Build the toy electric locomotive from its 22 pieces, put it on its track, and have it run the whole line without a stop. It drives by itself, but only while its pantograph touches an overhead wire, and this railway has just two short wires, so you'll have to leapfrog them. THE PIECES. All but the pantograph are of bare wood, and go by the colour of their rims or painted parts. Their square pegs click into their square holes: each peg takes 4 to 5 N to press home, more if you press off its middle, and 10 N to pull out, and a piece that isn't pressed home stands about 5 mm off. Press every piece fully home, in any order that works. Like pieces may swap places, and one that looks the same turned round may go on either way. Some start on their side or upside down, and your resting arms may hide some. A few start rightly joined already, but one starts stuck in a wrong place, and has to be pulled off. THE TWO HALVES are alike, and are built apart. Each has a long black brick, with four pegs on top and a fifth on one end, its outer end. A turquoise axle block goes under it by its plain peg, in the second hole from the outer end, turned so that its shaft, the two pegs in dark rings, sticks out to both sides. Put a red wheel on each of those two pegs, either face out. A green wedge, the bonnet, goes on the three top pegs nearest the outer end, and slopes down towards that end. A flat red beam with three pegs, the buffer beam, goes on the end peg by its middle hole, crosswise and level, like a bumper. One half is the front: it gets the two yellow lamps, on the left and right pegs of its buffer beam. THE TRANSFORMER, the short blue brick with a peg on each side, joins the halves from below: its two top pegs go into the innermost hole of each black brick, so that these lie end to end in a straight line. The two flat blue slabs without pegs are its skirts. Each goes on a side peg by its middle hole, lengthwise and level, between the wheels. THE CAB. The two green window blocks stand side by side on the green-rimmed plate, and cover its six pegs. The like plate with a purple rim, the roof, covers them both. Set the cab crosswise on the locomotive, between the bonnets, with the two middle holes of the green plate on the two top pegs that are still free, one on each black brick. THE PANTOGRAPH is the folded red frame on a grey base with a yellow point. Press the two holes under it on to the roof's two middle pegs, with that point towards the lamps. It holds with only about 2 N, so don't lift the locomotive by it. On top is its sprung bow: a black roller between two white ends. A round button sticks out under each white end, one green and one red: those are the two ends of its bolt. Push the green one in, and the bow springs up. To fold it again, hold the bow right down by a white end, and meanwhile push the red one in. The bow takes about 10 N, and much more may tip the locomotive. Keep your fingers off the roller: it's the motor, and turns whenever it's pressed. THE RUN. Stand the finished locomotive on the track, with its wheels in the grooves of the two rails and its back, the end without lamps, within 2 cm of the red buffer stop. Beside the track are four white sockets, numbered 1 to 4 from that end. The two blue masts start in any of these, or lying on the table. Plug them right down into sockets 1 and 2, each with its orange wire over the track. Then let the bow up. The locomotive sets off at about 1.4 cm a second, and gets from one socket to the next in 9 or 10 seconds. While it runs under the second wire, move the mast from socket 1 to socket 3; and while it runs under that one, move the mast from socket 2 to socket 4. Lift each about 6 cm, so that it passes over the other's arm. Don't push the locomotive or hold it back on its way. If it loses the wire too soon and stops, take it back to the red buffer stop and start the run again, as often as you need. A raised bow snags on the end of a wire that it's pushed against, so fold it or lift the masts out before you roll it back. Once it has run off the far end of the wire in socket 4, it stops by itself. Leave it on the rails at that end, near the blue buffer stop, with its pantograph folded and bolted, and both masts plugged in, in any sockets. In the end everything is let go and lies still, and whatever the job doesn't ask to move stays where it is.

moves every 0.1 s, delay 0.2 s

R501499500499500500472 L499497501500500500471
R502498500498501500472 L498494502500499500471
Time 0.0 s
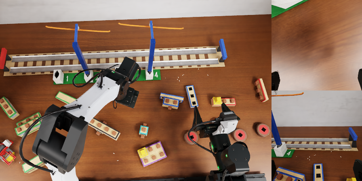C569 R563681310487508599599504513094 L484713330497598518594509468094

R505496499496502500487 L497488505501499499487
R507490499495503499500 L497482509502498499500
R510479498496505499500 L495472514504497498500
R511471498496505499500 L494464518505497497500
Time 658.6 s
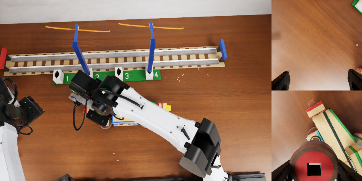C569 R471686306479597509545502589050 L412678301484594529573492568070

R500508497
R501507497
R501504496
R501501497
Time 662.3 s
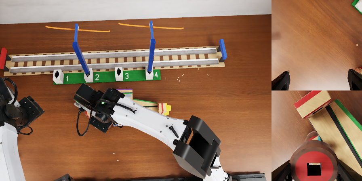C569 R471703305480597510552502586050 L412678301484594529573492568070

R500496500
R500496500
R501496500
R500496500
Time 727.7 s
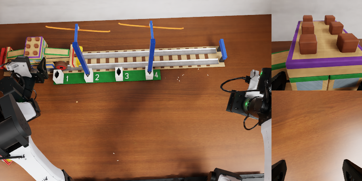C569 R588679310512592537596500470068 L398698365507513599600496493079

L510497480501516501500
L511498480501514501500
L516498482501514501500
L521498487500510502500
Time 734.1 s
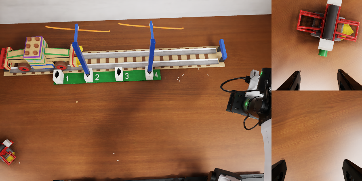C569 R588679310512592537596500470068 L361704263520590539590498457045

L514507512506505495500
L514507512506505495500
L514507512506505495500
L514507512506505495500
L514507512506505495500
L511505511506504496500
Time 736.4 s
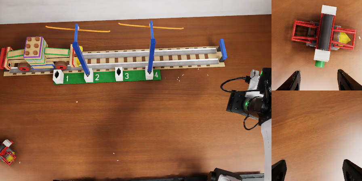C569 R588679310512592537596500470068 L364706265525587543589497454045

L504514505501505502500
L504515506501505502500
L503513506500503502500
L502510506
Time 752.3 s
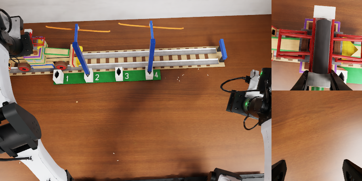C569 R588679310512592537596500470068 L400676365493587549599500515025

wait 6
L500503501
L499505501
L499506501
L499509500498500500490
L500511499497500499490
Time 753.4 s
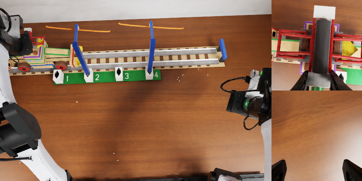C569 R588679310512592537596500470068 L400675366493586550599499515024

L500513499497500499490
L500513499497500499490
L500513499497500499490
L499513499497500499490
L500513499497500499490
L500512499497500499490
L500512499497500499490
L500513500497500499490
L500512499497500499490
L500512499497500499490
L500512499497500499490
L500512499497500499490
L499512499497500499490
L499512500497500499490
L500512500497500499490
L499511500
L499509500
L499509500
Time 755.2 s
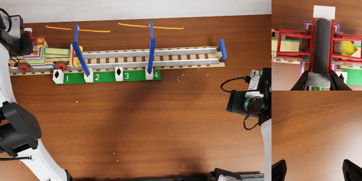C569 R588679310512592537596500470068 L400676366493587549599499515024

L499508500
L499508500
L499509500
L499509500
L499509500
L499508500
L499508500
L499508500
L499506500
L500506500
L499506500
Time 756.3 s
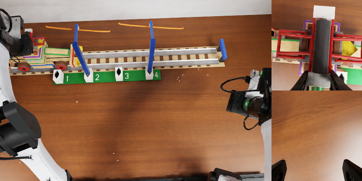C569 R588679310512592537596500470068 L400677366493587549599499515024

L499506500
L499506500
L499506500
L499506500
L500505500
L500504500
L500504500
L499504500
L499504500
L499504500
L500504500
L500504500
L500504500
L500504500
L499504500
L500501500
L500499500500500500490
L499496500
L499493500502500501490
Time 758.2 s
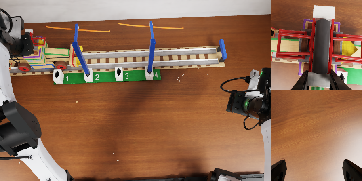C569 R588679310512592537596500470068 L400678366494587548599499515024

L499493501
L500493501
L500493501
L499493501
L499493501
L499493501
L499493501
L499493501
L499493501
L500493501
L500494500
L499494500
L500494500
L500494500
L500494500
L500494500
L500494500
L499494499
L498494499
L498495499
L499495498
L499495499
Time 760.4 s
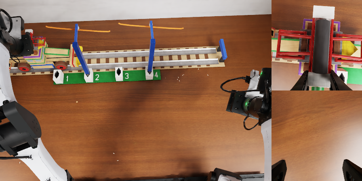C569 R588679310512592537596500470068 L400678366494587548599499514024

L500495498
L500495498
L500495498
L500495498
L500495498
L500495498
L500495498
L500495498
L500495498
L500495498
L500496498
L500496498
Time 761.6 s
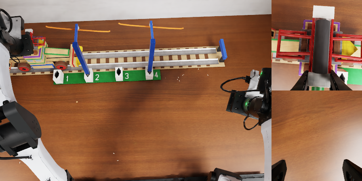C569 R588679310512592537596500470068 L400677366494587549599500514024

L500496498
L500496498
L500496498
L500496498
L500496498
L500497498
L500498498
L500499498
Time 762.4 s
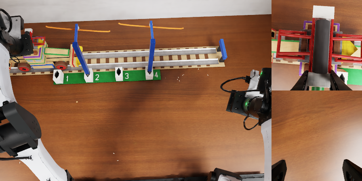C569 R588679310512592537596500470068 L400677366493587549599500514024

hold
L499499499
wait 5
L499499499
hold
L499499498
L499499498
hold
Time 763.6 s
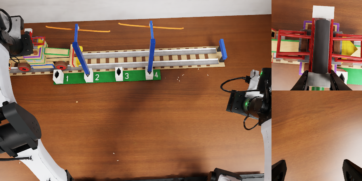C569 R588679310512592537596500470068 L400676366493587549599500514024

hold
L501502499
L500502499
L500502499
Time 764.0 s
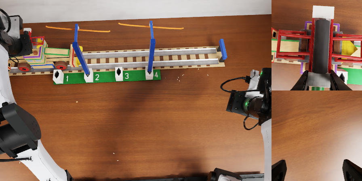C569 R588679310512592537596500470068 L399676365493586550599500514024

L500502499
L500502499
L500502499
L500502499
L501502499
L501502499
L500502499
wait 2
L500502500
L500504500
L500505501499500499490
L499505502
L499505503
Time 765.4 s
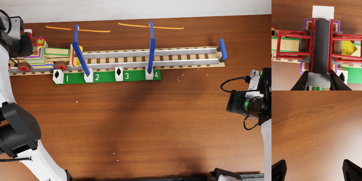C569 R588679310512592537596500470068 L400677365494587549599499514024

L498506503499500500490
L499506503
L499506503
L498506503
L499506503
L499506503
L499506503
L499506503
L499506503
L498506503
L499506503
L499506503
L498506503
L499506503
L499506503
L499506503
L498506503
L499506503
L499503502
L499500502500500500490
L499496501
L500493501501500501490
L499493501
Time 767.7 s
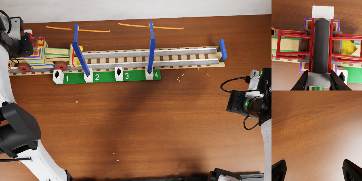C569 R588679310512592537596500470068 L400677365494587549599499514024

L499494502
L499494502
L499494501
L499494502
L499494502
L499494502
L499494502
L499494502
L499494502
L499494502
L499494501
L499494501
L499494501
L499494501
L499494501
L499494502
L499495502
L499495502502501501490
L500496503502502501490
L500497503501503501490
L500498503
L500498503
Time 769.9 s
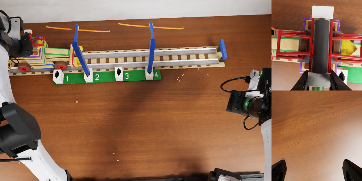C569 R588679310512592537596500470068 L400677365494587549599499514024

L500498502
L500499502
L500499502
L500499502
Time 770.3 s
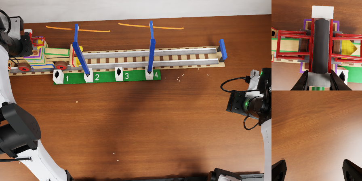C569 R588679310512592537596500470068 L400676365494587549599500512024

L500499502
L500499502
L500499502
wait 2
L499502500
L499502500
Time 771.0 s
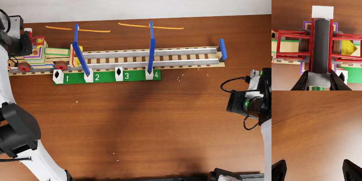C569 R588679310512592537596500470068 L400676365494586550599500511024

L499503500
L500503500
L500504500
L500504500
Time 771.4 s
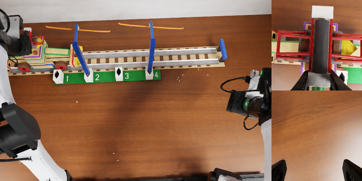C569 R588679310512592537596500470068 L400675365494586550599500511024

L500504500
L500505500
L499505500
L499505501
L499505501
L499505501
L500506500
L500507500
L500506500
L500506500
L500506500
L500506500
L500506500
L500505500
L500504500
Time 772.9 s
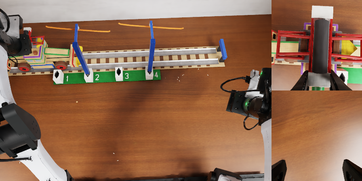C569 R588679310512592537596500470068 L399675366494586550599500511024

L500504500
L500504500
L500504500
L500503500
L500502499
hold
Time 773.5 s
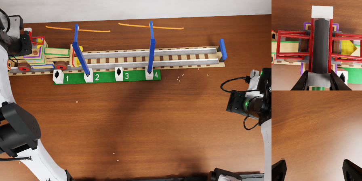C569 R588679310512592537596500470068 L399676366494586550599500511024

hold
hold
L500500499
L500499498
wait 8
L500501500
L500502500499500500490
L500504500
L500506501
L499507502499500500490
L499508502
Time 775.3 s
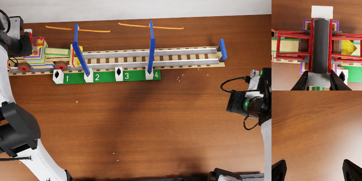C569 R588679310512592537596500470068 L400676365495587549599500511024

L499508502
L499508502
L499508502
L499508502
L499508502
L499508502
L499508502
L499507502
L499505501
L499503500
L499503500
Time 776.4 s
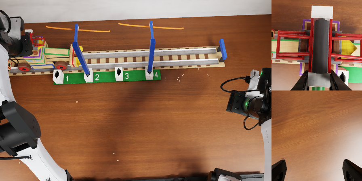C569 R588679310512592537596500470068 L399678365495587549599499511024

L499503500
L499503500
L499503500
L499503500
L499503500
L499503500
L499503500
L499503500
L499504500
L499505500499499499490
L499506500
L499507500
L499507500
L499507500
L499507499
L499507499
L499507499
L499507499
L499507499
L499507499
L499507499
L500507498
L500507498
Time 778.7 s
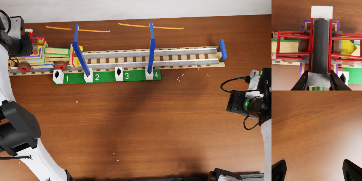C569 R588679310512592537596500470068 L399678366495587549599499511024

L500507498
L500507498
L500507498
L500512497496499499490
L500518496495499499490
L500523495494499499490
L500528494493499499490
L501532492492499499490
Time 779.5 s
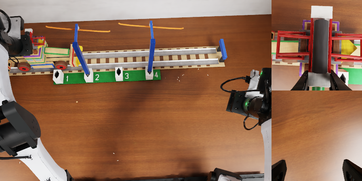C569 R588679310512592537596500470068 L399678366495587550599499511024

L501537489490499499490
L501535488489499499490
L501535487489499499490
L501535487489499499490
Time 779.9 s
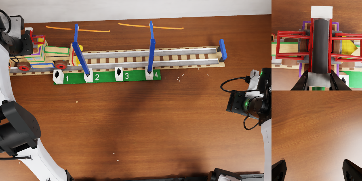C569 R588679310512592537596500470068 L399678367495585552599499510024

L501535487489499499490
L501526490491499499490
L501518492493499499490
L500511494495499500490
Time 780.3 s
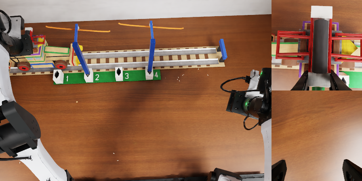C569 R588679310512592537596500470068 L399678367495585552599499510024

L501504496497499500490
L501504495497499500490
L500506495496499500490
L501506495496499500490
L500506495496499500490
L500506495496499500490
L500506495496499500490
L500506496497500500490
L500506496497500500490
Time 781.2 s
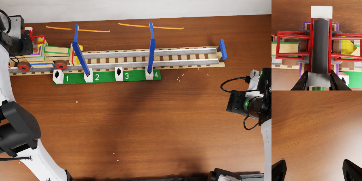C569 R588679310512592537596500470068 L399677367495585552599499510024

L500506496497499500490
L500506496497499500490
L500506496497499500490
L500506496497500500490
L500506496497500500490
L500514495495499500490
L500521494493499500490
L500528493490499499490
L500535492489499499490
L500540491487499499490
L500546489485499498490
L501545489486499499490
L500544489486499499490
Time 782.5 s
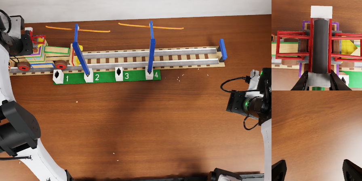C569 R588679310512592537596500470068 L399678367496585552599499510024

L501545488486499499490
L501545489486499499490
L500533492489499499490
L500522495493499500490
L500513498495499501490
L500504500498500501490
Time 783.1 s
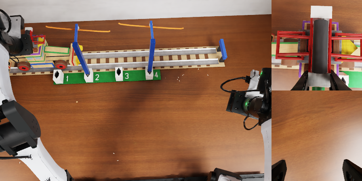C569 R588679310512592537596500470068 L399678368496586552599499510024

L500505499
L500506499497500501490
L500506499497499501490
L500506499497499501490
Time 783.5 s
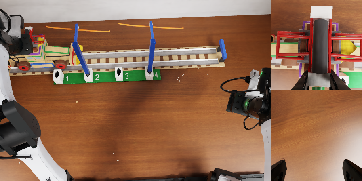C569 R588679310512592537596500470068 L399677368496585552599499510024

L500506499497499501490
L500506499497500501490
L500506499497500501490
L500506499497500501490
L500506499497500501490
L500506499
L500506499
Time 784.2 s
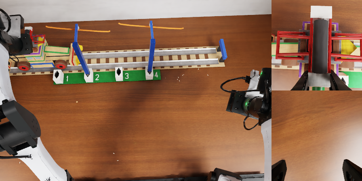C569 R588679310512592537596500470068 L399677368496585552599499510024

L500506499
L500506499
L500516496495499501490
L500526494492499500490
L500536492489499500490
L501545490486499499490
L501552487484499499490
L501559485482499499490
L501558484482499498490
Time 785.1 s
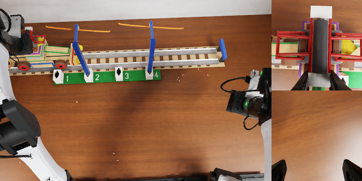C569 R588679310512592537596500470068 L399678368496586551599499510024

L501558485482499498490
L501557485482499499490
L501557484482499499490
L500543488486499499490
L500528493491499500490
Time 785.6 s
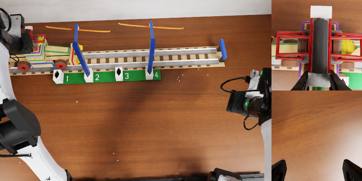C569 R588679310512592537596500470068 L399678369496585552599499510024

L500516496494500501490
L500504498497500502490
L500505498497500502490
L500507498497500501490
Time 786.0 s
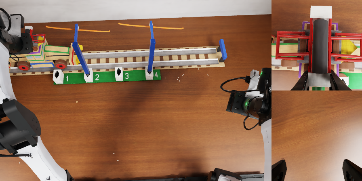C569 R588679310512592537596500470068 L399677369496585552599499510024

L500507498497500501490
L500507498497500501490
L500507498497500501490
L500507498497500501490
L500507498497500501490
L500507498497500501490
L500507498497500501490
L500507498497500501490
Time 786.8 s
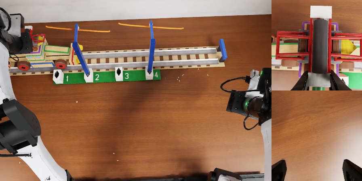C569 R588679310512592537596500470068 L399677369496586552599499510024

L500507498497500501490
L500507498
L500507498
L500520495494499501490
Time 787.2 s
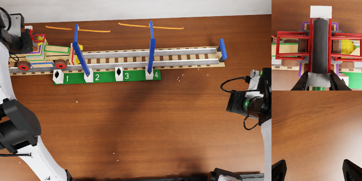C569 R588679310512592537596500470068 L399677369496586551599499510024

L500533492490499500490
L500546488486499499490
L500558485483499498490
L501566482480499497490
L501576479478498497490
L501574478478498497490
L501570478479498497490
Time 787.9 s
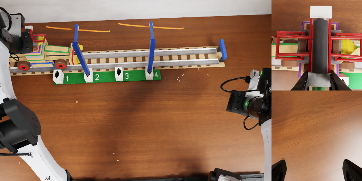C569 R588679310512592537596500470068 L399678369496586551600499510024

L501569478479498497490
L501569478479498497490
L501569478479498497490
L501569478479498497490
L501569478479498497490
L501569478479498497490
L501569478479498497490
L501569478479498497490
L501569478479498497490
L501569478479498497490
L501569478479498497490
L500500500500500500490
hold
L500509498
L501511497497500499490
L501512497496500499490
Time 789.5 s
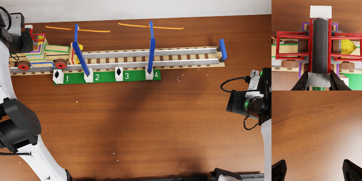C569 R588679310512592537596500470068 L399677370496586552600499510024

L501515495495500499490
L501517494495500500490
L501520494494500500490
L501520493494500500490
L501520493494500500490
L501520494494500500490
L501520493494500500490
L501520494494500500490
L501520493494499500490
L501520493494499500490
L501520493494499500490
L501520493494500500490
L501519493494500500490
L501519493494499500490
L501520493494499500490
L501520493494499500490
L500500500500500500490
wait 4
L500516496495500499490
L500531493491499498490
L500536492489499498490
L501550487485499498490
L501563483481499497490
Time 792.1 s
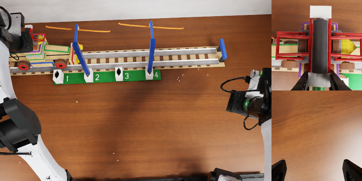C569 R588679310512592537596500470068 L399677370496586552600499510024

L501568481480499497490
L502582476475498496490
L502580475476498496490
L501573475478498497490
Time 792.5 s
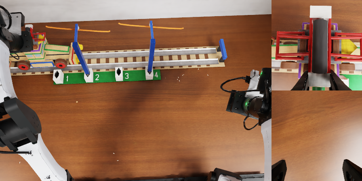C569 R588679310512592537596500470068 L399678371496586551600499509024

L501572475478498497490
L501572475478498497490
L501572475478498497490
L501571475478498497490
L501572475478498497490
L501571475478498497490
L501571475478498497490
L501571475478498497490
L501571475478498497490
L501571475478498497490
L501571475478498497490
L500500500500500500490
hold
L500509498
L501510497497500499490
L501511497497500499490
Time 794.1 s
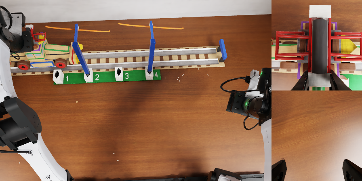C569 R588679310512592537596500470068 L399678371496586551600499509023

L501513496496499499490
L500515494494499500490
L500515495495499500490
L500515495495499500490
L500515495495499500490
L500516495495499500490
L500515495495499500490
L500515495495499500490
L500516495495499500490
L500516495495499500490
L500516495495499500490
L500516495495499500490
L500515495495499500490
L500515495495499500490
L501516495495499500490
L500516494495499500490
L500516493494499500490
L501516492494499500490
L500516491494499500490
L501516489494499500490
L501516487494500500490
L501517485494500500490
L501516484494500500490
L501516483493500499490
L501517483493500499490
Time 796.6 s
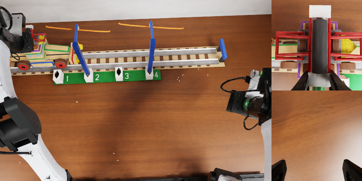C569 R588679310512592537596500470068 L400678370496586551600500508023

L500516484494500499490
L500516484494500499490
L501516485494500498490
L501515487495500498490
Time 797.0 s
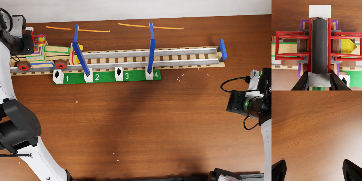C569 R588679310512592537596500470068 L400679368495586550600500508023

L500514488495500498490
L500513489495500498490
L501511491496500499490
L500510493497500499490
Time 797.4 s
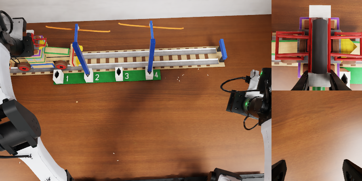C569 R588679310512592537596500470068 L400680366496588548600500508023

L500510493
L500510493497500499490
L501510493
L500510493
L501510493497500499490
L500510493497500499490
L500510493
L500510493
L500510493497500499490
L500510493497500499490
L500510493497500499490
L501510493497500499490
L500510493497500499490
L501514493496500499490
L501519493495500498490
L501523492493500498490
L501526491492500498490
L501528491492499498490
L501530490491499498490
L501530490491499497490
L501530490491499497490
L501524492493500498490
L500519494495500499490
L500514494496500499490
L501509495497500499490
L501509495
L501510495
L501510495
L501510495
L501510495
L500510495
L500510495
L501510495
L501510495
L501510495
L501509495
L501510495
L501510495
L501510495497500499519
L501510495497500499519
L501509495497500499515
L503497497
